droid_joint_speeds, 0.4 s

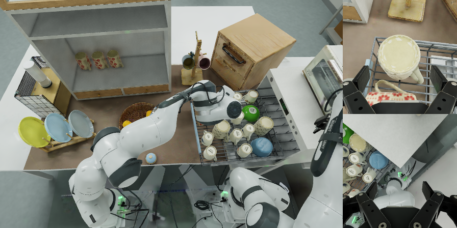R joints -34 -46 -10 -115 -9 69 4, 137 -585 431, -1 0 -100, -73 -68 1, 88. L joints -59 24 -6 -83 45 115 -89, 473 -206 227, 64 11 -76, 17 -99 1, 88. Camera -89 18 1090, 49 -2 -87, -5 -100 0

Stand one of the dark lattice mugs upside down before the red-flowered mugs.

[0.00, 0.00, 0.00, 0.00, 0.00, 0.00, 0.00, 0.00, 0.07, 0.07, 0.01, -0.01, 0.03, 0.10, -0.01, 0.00]
